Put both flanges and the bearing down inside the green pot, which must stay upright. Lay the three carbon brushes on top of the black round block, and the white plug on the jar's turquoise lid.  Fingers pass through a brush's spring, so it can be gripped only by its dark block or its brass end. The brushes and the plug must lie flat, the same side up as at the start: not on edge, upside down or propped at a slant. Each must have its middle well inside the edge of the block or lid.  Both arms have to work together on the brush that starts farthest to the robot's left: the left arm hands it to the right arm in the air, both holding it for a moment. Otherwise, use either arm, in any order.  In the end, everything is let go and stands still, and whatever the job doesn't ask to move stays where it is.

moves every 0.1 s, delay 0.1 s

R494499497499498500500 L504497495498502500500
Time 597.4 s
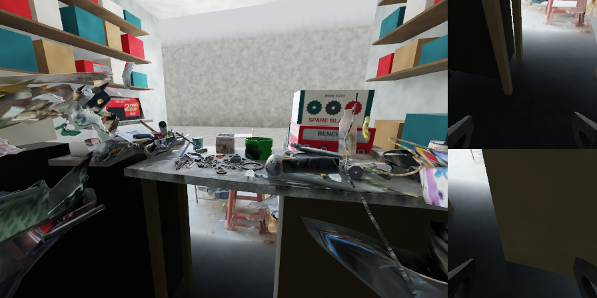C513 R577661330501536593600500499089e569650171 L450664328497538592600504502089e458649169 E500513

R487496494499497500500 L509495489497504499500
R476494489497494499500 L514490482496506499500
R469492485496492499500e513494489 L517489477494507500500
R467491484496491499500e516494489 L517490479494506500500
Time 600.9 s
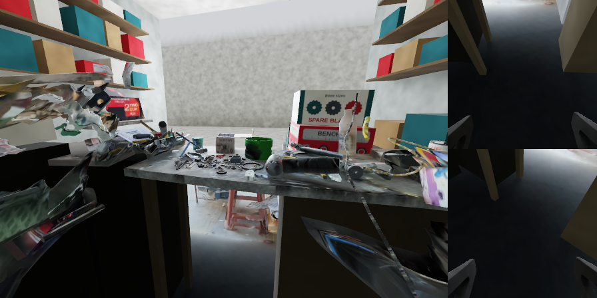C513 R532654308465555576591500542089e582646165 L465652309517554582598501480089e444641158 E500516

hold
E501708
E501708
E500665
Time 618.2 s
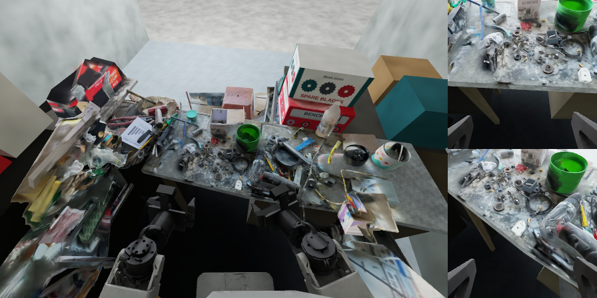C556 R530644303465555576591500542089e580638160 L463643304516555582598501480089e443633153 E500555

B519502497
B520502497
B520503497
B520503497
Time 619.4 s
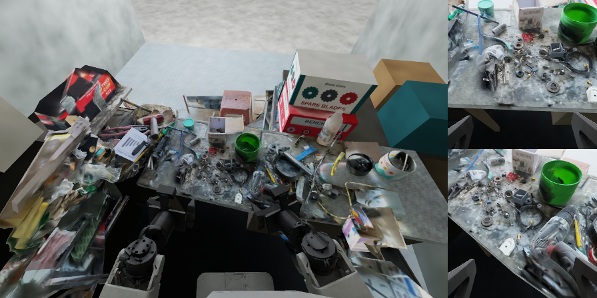C556 R535643303465555576591500542089e586637161 L468642304516555582598501481089e448632152 E500555

B520502497
B520502498
B520502498
B519502497
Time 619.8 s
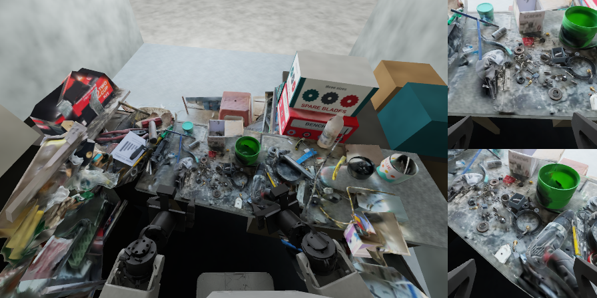C555 R533645305465555576591500542089e583639162 L466644306516555582598501480089e445634155 E500555

B519502497
B519502497
B519502497
B519502497
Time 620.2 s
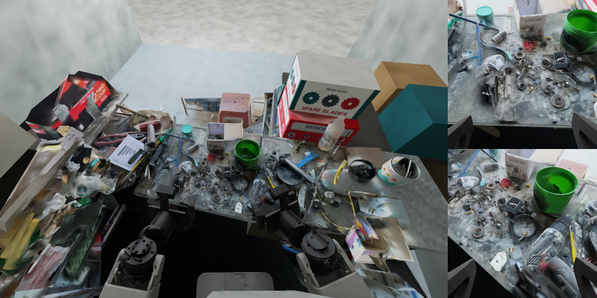C555 R534645304465555576591500542089e584638161 L467644304516555582598501481089e447633153 E500555

B515502498
B510501499
B505501500
hold
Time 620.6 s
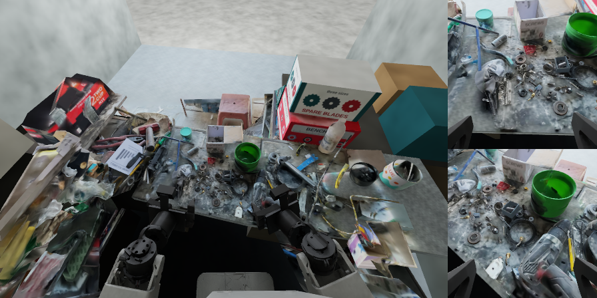C555 R533643302465555576591500542089e584637159 L466642302516555582598501481089e446632151 E500555

hold
hold
R500499500499497500500 L501499502500503500500
R499500501499495499500 L501500504499506501500
R500501503499491498500 L501502508498510502500
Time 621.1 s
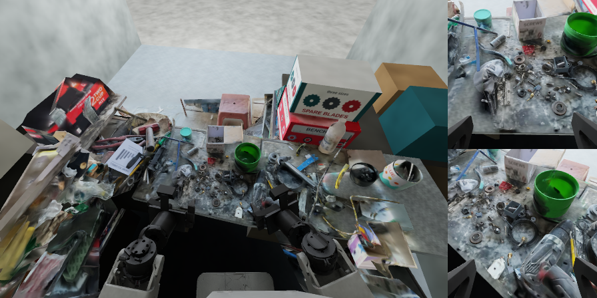C555 R532643301462555574589500545089e587637161 L467642302519555581597500477089e442632153 E500555

R499502504498487497500 L499502512498513503500
R500504505498484496500 L499502515498516504500
R500503507499482495500 L499503517498518505500
R501504507499481494500 L499504518498520505500e433489545
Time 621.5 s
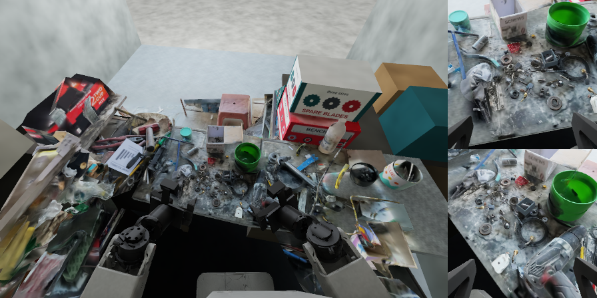C555 R531645302449559563577499563089e601638172 L468645306534559573590502456089e426631162 E500555

R501504508498481494500 L498503519497520505500e432484549
R500504507498480494500 L499504519497522505500e432480554
R500503507499481494500 L500504521497525505500e433476560
R501503508500481494500 L498504524497526506500e436472565
